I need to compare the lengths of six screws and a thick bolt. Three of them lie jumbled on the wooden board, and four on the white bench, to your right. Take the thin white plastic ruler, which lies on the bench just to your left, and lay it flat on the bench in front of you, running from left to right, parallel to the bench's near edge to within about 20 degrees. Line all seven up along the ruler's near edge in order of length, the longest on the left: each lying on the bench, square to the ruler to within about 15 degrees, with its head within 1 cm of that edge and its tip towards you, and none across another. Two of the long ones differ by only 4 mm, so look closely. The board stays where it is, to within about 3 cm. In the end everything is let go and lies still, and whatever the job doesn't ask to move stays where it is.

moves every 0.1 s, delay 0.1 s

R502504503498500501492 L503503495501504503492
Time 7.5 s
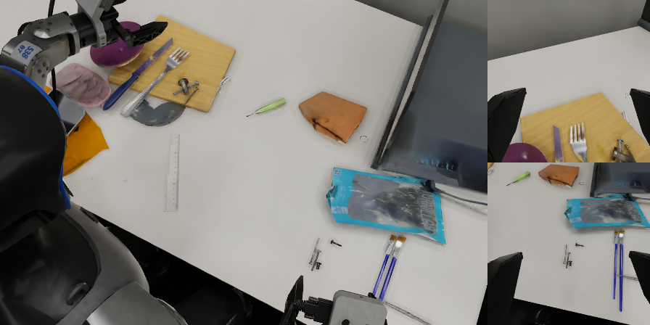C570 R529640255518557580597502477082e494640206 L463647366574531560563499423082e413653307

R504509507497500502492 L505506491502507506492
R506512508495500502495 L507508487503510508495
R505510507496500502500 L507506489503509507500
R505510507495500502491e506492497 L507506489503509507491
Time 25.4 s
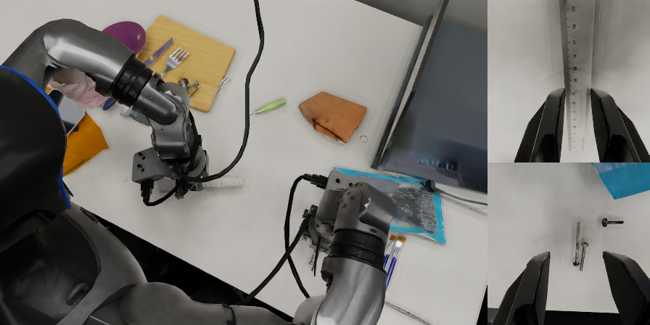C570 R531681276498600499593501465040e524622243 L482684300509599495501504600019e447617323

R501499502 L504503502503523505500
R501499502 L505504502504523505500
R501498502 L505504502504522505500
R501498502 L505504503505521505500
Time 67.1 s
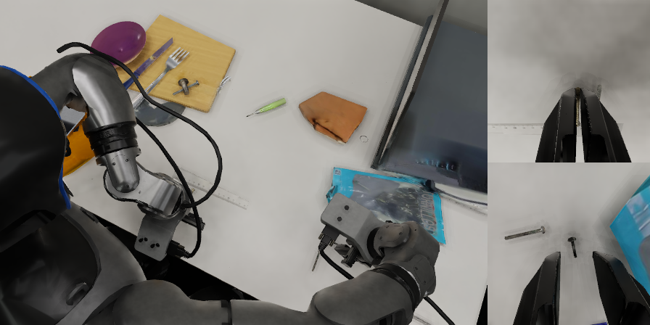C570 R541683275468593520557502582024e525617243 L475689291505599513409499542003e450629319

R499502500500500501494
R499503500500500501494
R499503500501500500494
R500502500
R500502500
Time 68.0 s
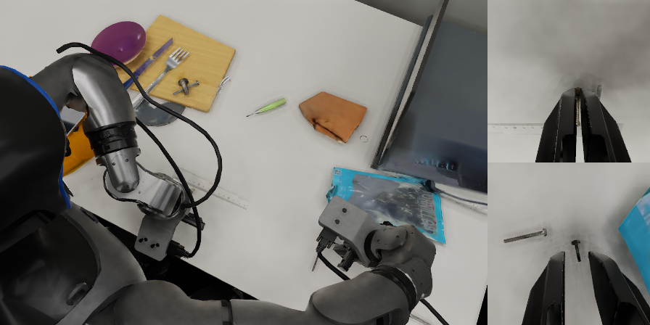C570 R540685275467592520557502582018e525618244 L475689291505599513409499542003e450629319

R500503499
R500503500
R500503501
R500503501
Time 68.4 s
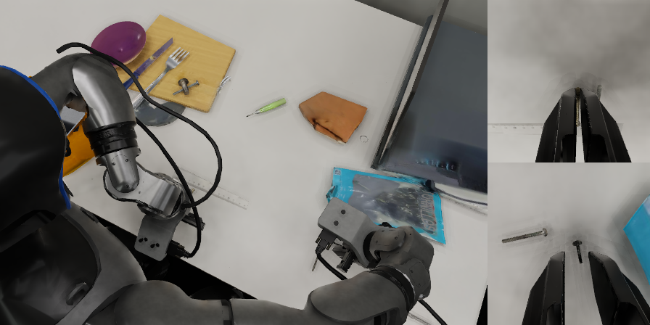C570 R540687275467592520557502582018e525619244 L475689291505599513409499542003e450629319

R501503501
R501502500
R501502501
R501502500
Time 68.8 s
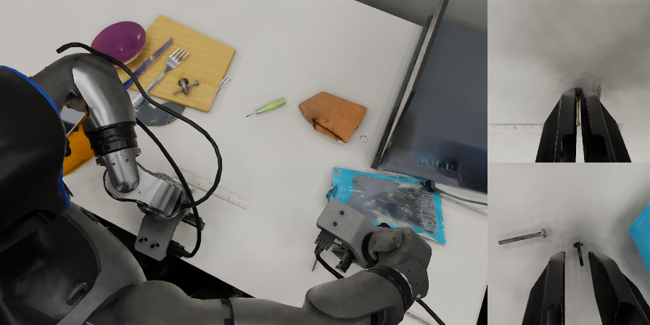C570 R540688275467592520557502582018e524621245 L475689291505599513409499542003e450629319

R501502501
R501502500
R500502501
R500502500
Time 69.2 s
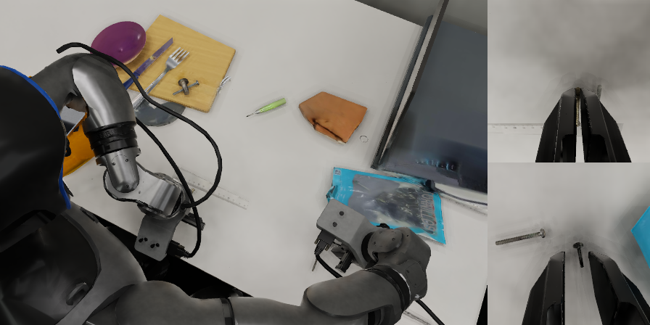C570 R540689275467592520557502582018e524622245 L475689291505599513409499542003e450629319

R500503500
R500500500
hold
hold
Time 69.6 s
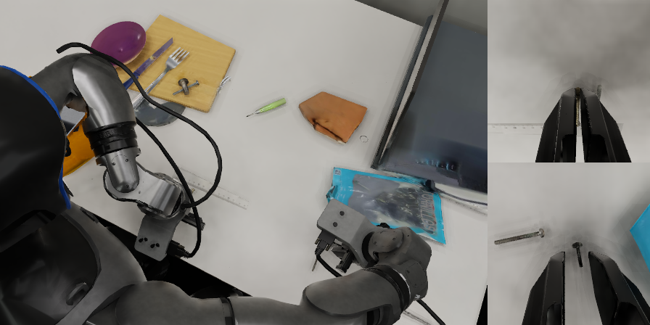C570 R540689275467592520556502583018e524622245 L475689291505599513409499542003e450629319

hold
hold
R499501500 L501500501
R500502499 L502500501
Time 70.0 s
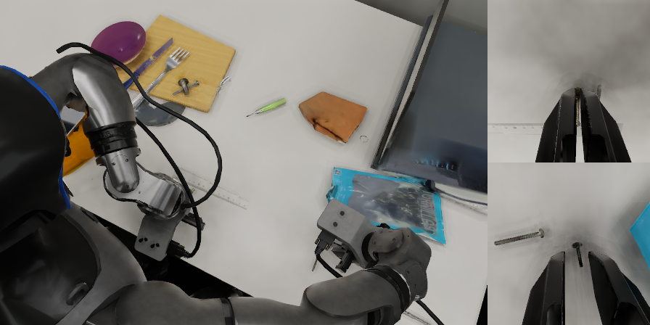C570 R540689275467592520557502582018e524622245 L475689291505599513409499542003e450628319

R500502499500499500494 L502500501
R500502500500499500494 L502500501
R500502500500500500491 L502500501
R500502500500501500492 L502500501
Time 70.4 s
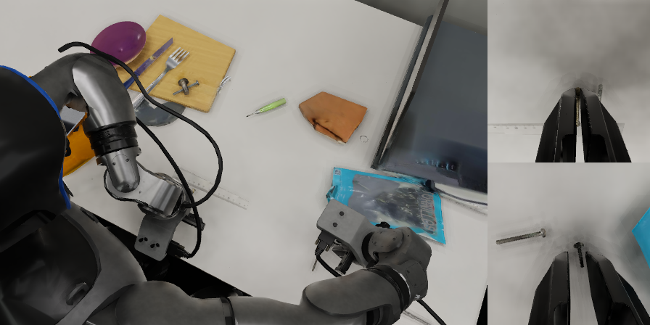C570 R540689275467592520556502583013e524623246 L475689291505599513410499543003e450628319

R500502500500501500495 L502500501
L501500502
R500502500 L501500502
hold
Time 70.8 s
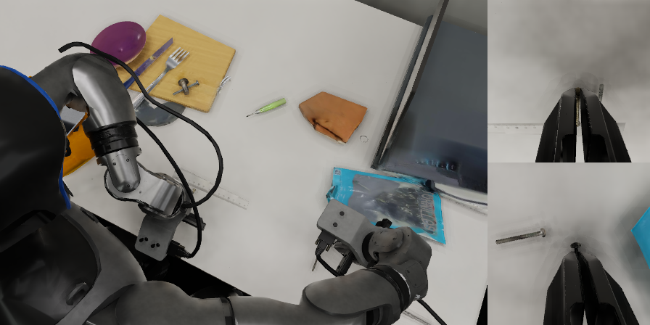C570 R540689275467592519556503583002e524622246 L476689291505599513410499543003e450628319

hold
R500497500 L501500501500499500514
R500493500 L501500501500499500508
R499492500
R501491500
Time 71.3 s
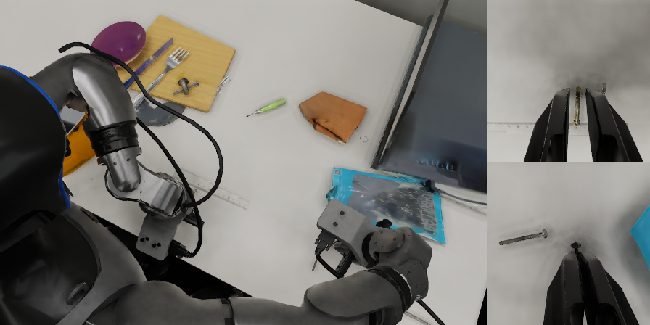C570 R540688275466592520557503582002e524621245 L476689291506599513410500543012e450628319

R501491500
R502493500
R501494500 L500495501
R501492501 L500490500
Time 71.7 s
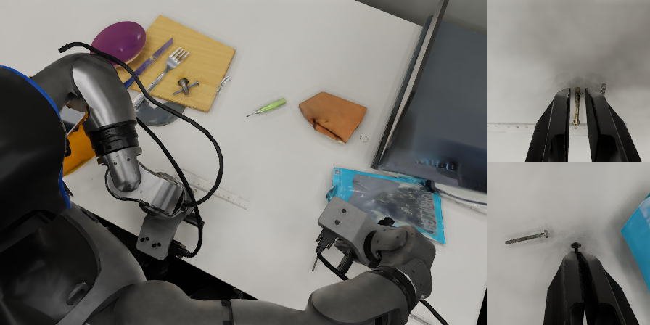C570 R540685275466592520557503582002e525618244 L476689291506599513409500542011e450628319

R501492501 L500489500
R502495500 L500492499
R501497500 L500494501
R502497500 L500495501
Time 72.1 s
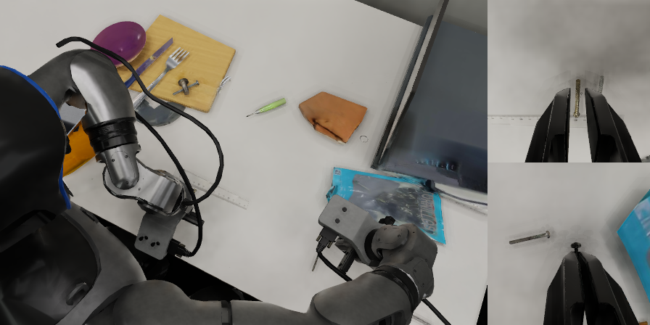C570 R540684275466592520557503582002e525617243 L476686291506599513410500543011e450627320

R502497500 L500494501
R502497500 L500495500
R502497501 L500495501
R503497501 L500495501
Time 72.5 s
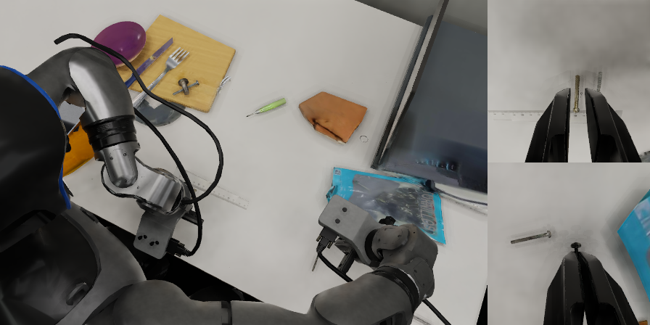C570 R539683275466592520557503582002e525616243 L476685291506599513410500543011e450626320

R503497501 L501494501
R503496501 L501494500
R502496501 L500495500
R502496501 L500495501
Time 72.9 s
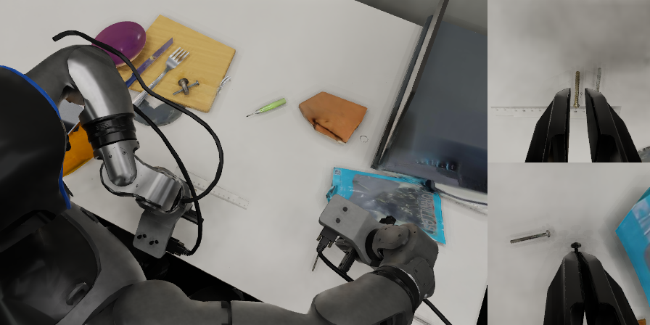C570 R540683275466592520557503582002e525616243 L476683291506599513410500543011e450625320

R502497501 L500495501
R502498501 L501496501
R502498501 L501497500e503494499
R502498501 L501498501e503494499
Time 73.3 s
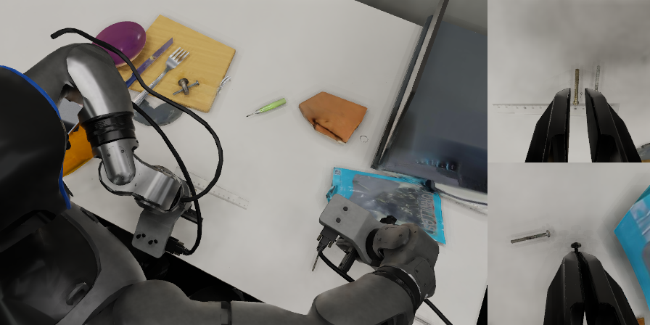C570 R540682275466592520557503582002e525616243 L476682291505599513410499543011e450624320

R502498500
R502498501
R502498501
R502498501
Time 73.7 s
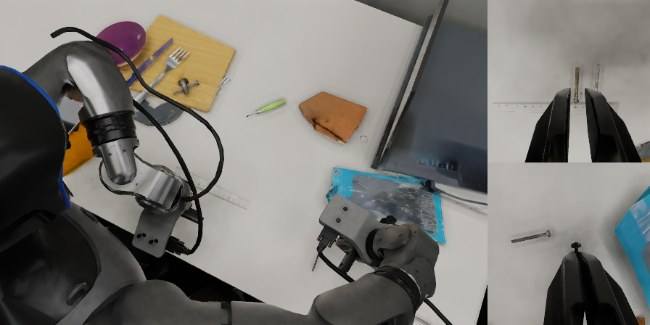C570 R540682275466592520557503582002e525616243 L476682291505599513409499542011e450623320

R502498501
R502498501
R502498501
R502498501
R502498501
R502498501
R502498501
R502498501
R502498501
R502498501
R502498501
R502498500
R502498500
R502499500
R502499501
R502499501
hold
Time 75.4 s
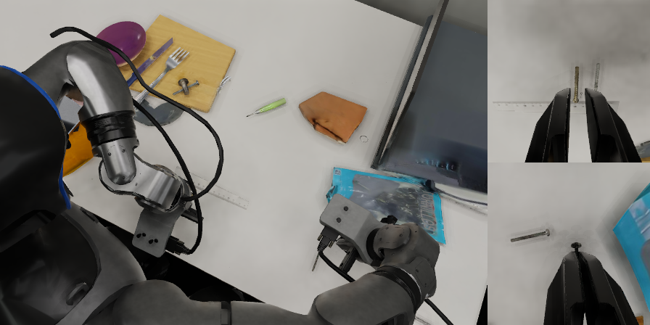C570 R540682275467592520557503582002e525616243 L476682291505599513409499543011e451623320

hold
hold
R498498502501502500500 L500498505500498501506
R495496503502505501500 L501496511500497501506
R493495504502508502500 L502494515500496501500
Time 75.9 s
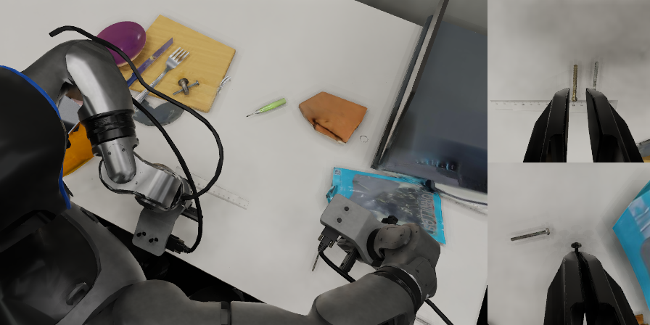C570 R540682275467592521558502582002e525615242 L476682292505599513409499541014e450623321

R492496504502509503500 L502493515500496500500
R492496505502509503500 L502493514500495500500
R494497505502507503500 L502495509500497500500
R493497505502507502500 L503497510501496500509
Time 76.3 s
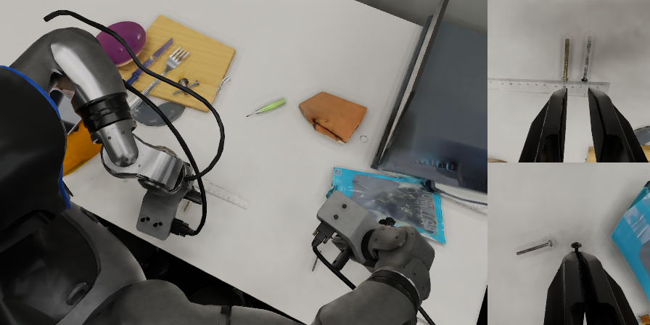C570 R538681276467591525565503576002e526612240 L476680298504599514407498536016e447620323

R492497507503509502500 L502498513501496500509
R489496507503510503500 L502498517501494501505
R489497508503510503500 L502498517500495501500
R490497507503509502500 L503498514500495500500
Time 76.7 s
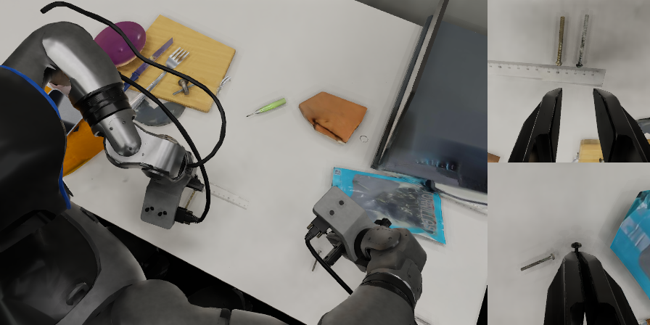C570 R535680277468590530572502570002e526610238 L476679303502599515405497531024e444619324

R490498507503510502500 L503498515501495500509
R489498507503510502500 L503498515501495500509
R487499508502511502500 L502498517501494500505
R487499508502511502500 L502498518500494500500
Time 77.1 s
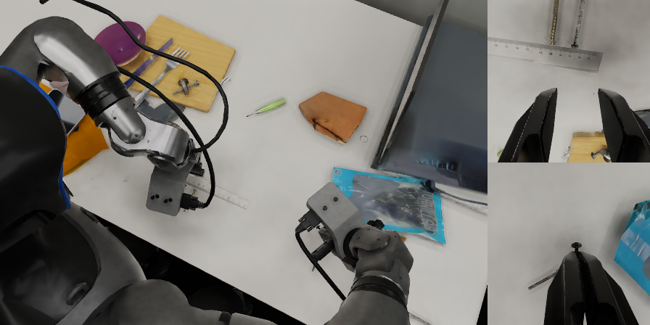C570 R532679279471589536579501561001e525608236 L476679308500599516403496525032e442618326

R489499506502509502500 L503498514500495499500
R489499506502509502500 L503498514500495499509
R488498507502510502500 L503498515500495499509
R486498507502511502500 L502498517500494500505
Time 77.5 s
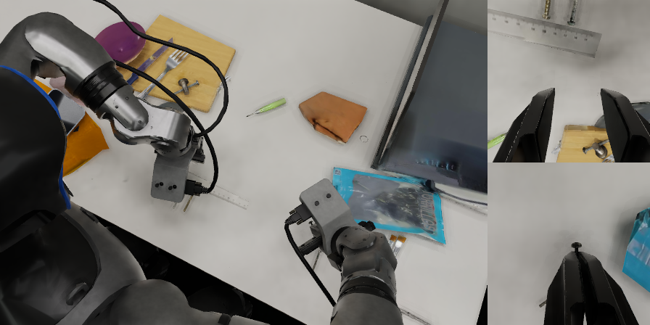C570 R529679281474588541585501552001e525607234 L476679313499599517402496519038e440617326

R485498508503511502500 L502498518500494500500
R488498507502509501500 L502498513500495499500
R487498507502509501500 L502498514500495499508
R487498506501510501500 L502498514500495499508
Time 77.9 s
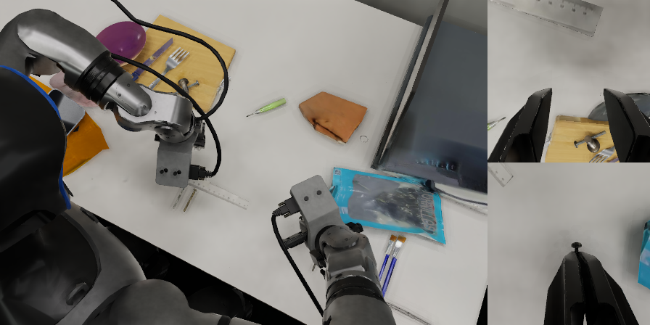C570 R525680283479587545591501541001e525606234 L476679318497599517401495513042e438617327

R484498507502511502500 L502498517500493499505
R483498507502511502500 L502497518500493499500
R487498506502508501500 L502497513500495499500
R487499504500508501500 L501498513500495499500
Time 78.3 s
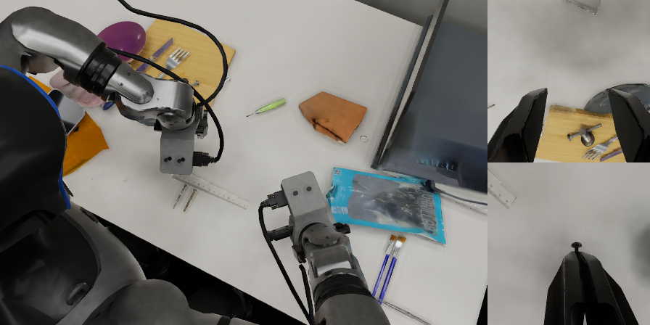C570 R521679285484586548595500531001e525606233 L476678323496599517400495506048e436616328

R485499504500509501500 L502497514500494499500
R481499505500511502500e500507499 L501497518500493499500
R479498506501511502500e501508500 L501497518500493499500
R479498507501511502500 L501497518500493499500
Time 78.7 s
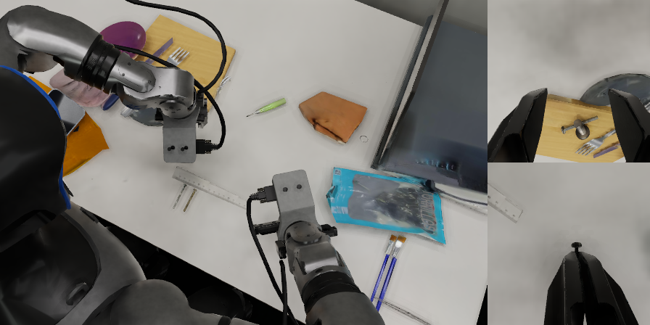C570 R518679286490586550598500520001e525607233 L476678328495599517400495500048e435616328

R479497508500511501500 L501497518500492499500
R478499505499511502500 L500497518499492499500
R479499502499511502500 L500497518499492499500
R479500502499511502500 L500497517499493498500
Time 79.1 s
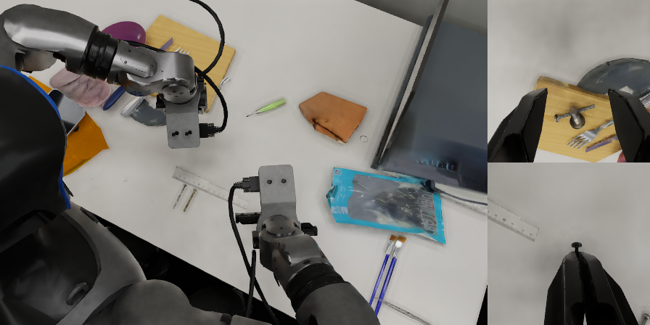C570 R511679289498586551600500504001e525610236 L475678334494599516400495491048e435616328

R479502502499511502500 L500497516500492498500
R479502502498511502500 L500498516500493498500
R481502501498511502500 L500498515499493499500
R484501500499508502500 L500498511499495499500
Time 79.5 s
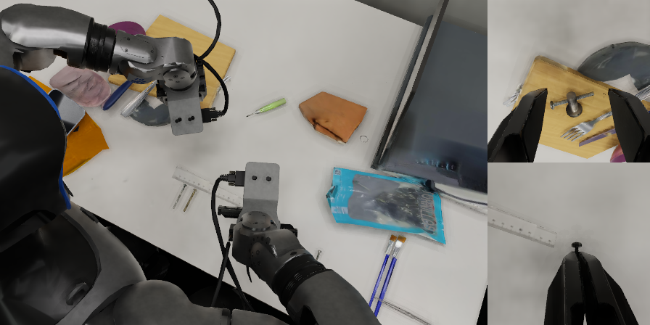C570 R506680290505587549600500491001e526613239 L475677340494599516401496484048e434616328

R486501500499507502500 L500498509499495499500
R487501500498506502500 L500498508499495499500
R485502500498506503500e498516504 L500498509499495499500
R486502499498506502500e497517502 L500498509499496499500
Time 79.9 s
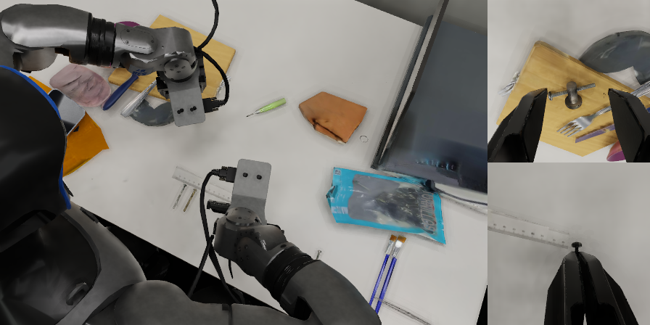C570 R502681290509588546598500481001e525617242 L475677343494599515402497478048e434616328

R487501501499505502500 L500499508500496499500
R488499503500504501500 L500499507500496499500
R489500500499504502500 L501499506500496499500
R490500499499503502500 L501498505499497499500
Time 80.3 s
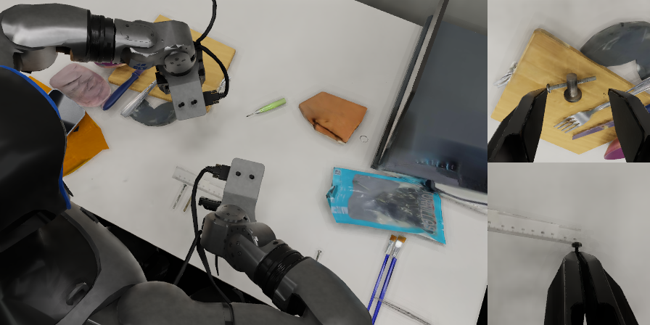C570 R499682290511589544597500475001e524621243 L474677345493599515403497475048e434616328

R491500499499503502500 L501498504
R490500499499503502500 L500498504499498499500
R490500500498503502500 L500499505500497499500
R490500499498503502500 L500499505500497499500
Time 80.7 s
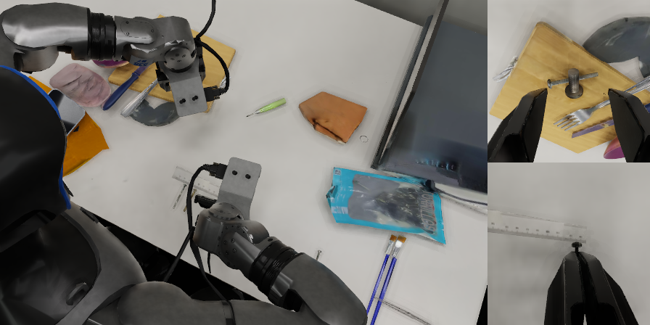C570 R498683290513590542596500470001e524623245 L474676346494599514404498473048e434616328

R491500499498503502500e497510500 L500498505500497499500
R493499500499503502500e497511498 L501498504
R493499501499502502500 L501498504499497499500
R493498501499502501500 L500498504
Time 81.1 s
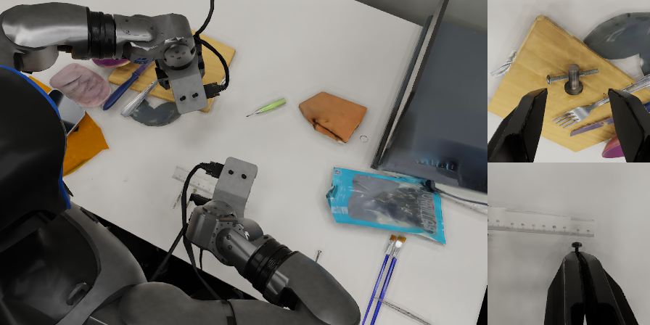C570 R496683290514591539594500466001e523626245 L474676348494599514404498471048e434616328

R492499500 L501499503
R492500500499502502500 L500499503499498499500
R493500499499503502500e492518493 L500499504
R493499500499503502500 L500498504500497499500
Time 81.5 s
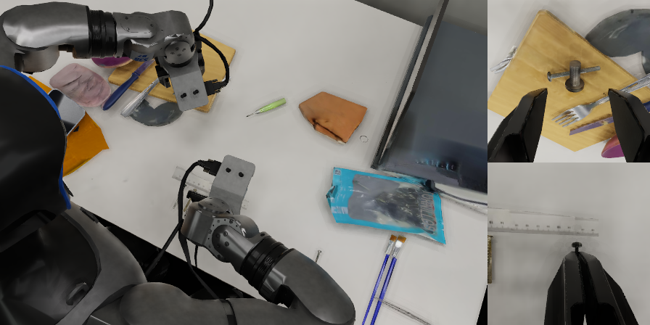C570 R495684290514592536593500463001e522629246 L474676348494599514405498470048e434616328

R494497503500502501500 L500498505500497499500
R496497503 L501499503
R495498501e495510496 L501499502
R497498500e496507496 L501499501
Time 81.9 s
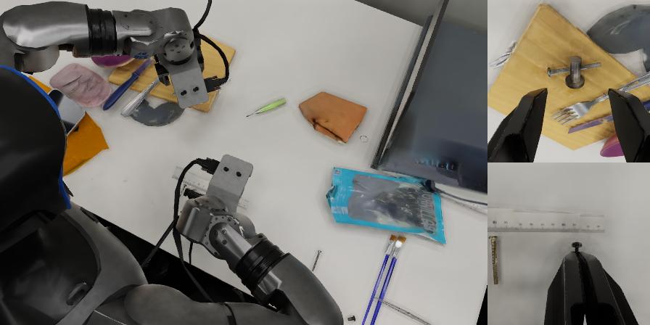C570 R494684290515593535592500461001e519633244 L474676349494599514405499468048e434616328

R497498501
R498497501
R497498500
R496498500
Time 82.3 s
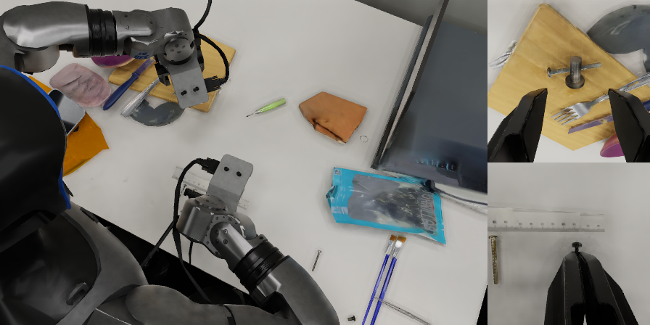C570 R494684290515593534592500460001e519635244 L474676350494599514405499468048e434616328

R496498500
R496498500
R496498500
R496498500
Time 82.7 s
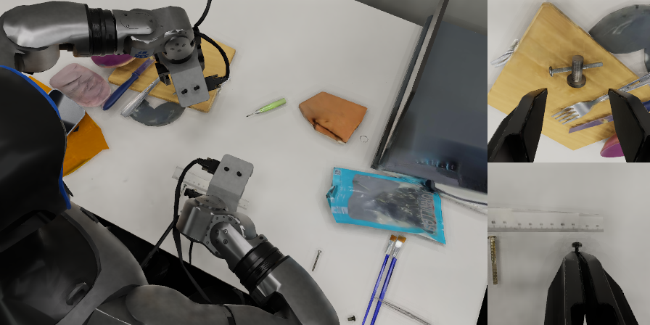C570 R494684290515593534592500460001e519635244 L474676350494599513406499467048e434616328

R496499500
R496499500
R496499500
R496499500
R496498500
R496499500
R497498500
R498499500
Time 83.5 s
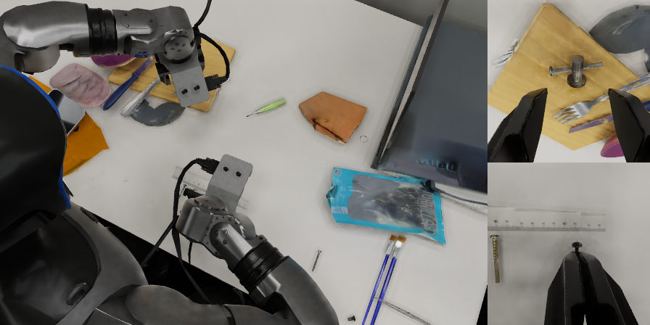C570 R493684290515593534592500460001e519635244 L474676350495599513406499467048e434616328

R498499500
hold
hold
hold
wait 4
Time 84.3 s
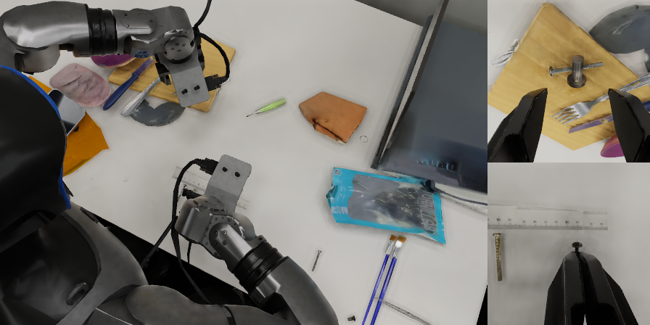C570 R493684290514593535592501461001e519635244 L474676350495599513406499467048e434616328

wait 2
R500501500
R501502500499501500500
R501504501
R501505501
R502504500
R502504500500501500500
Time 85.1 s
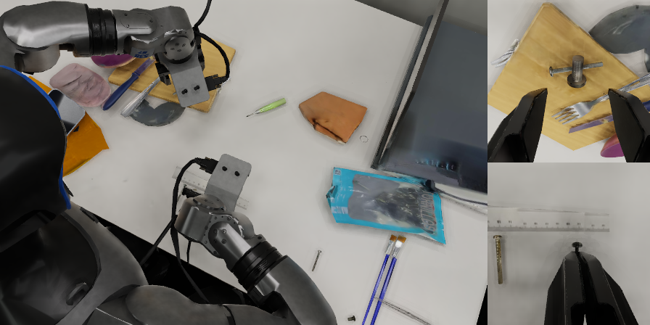C570 R493684290514593534592501460001e518636244 L474676350495599513406499467048e434616328

R501505499
R502505500499502500500
R502505500
R501504500e496506497
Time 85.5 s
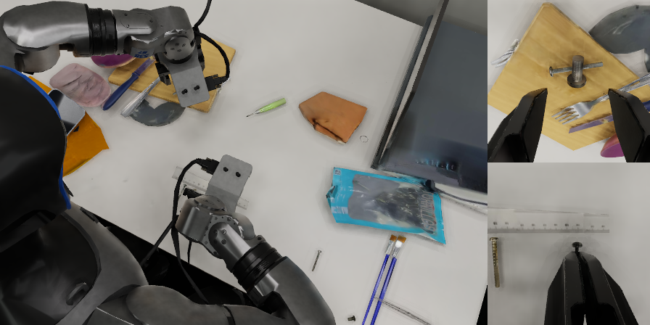C570 R493685291515593534591501459001e518636244 L474676350495599513406499467048e434616328

R501505500e496507496
R502504501
R504503501
R502504500
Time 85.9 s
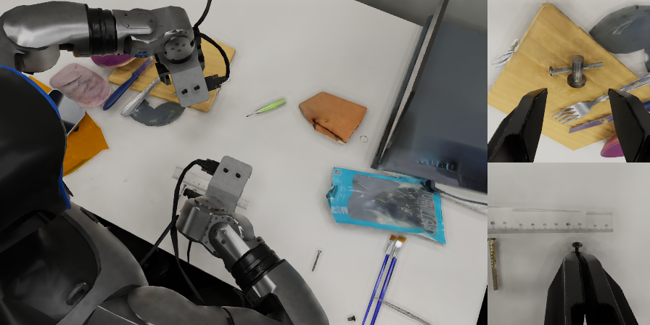C570 R493687290514593534591501459001e517638243 L474676350495599513406499467048e434616328

R501504500
R501504500
R500505500
R500505499
